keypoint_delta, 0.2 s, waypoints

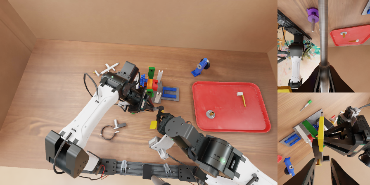R 95 576 150, -35 67 66, -74 -63 24, 25. L 63 638 203, 73 64 -23, 29 1 96, 15. Camera 868, 1 92 40, 100 -2 0

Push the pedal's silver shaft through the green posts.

R495516506507508492499504495 L500500500495500486504501515
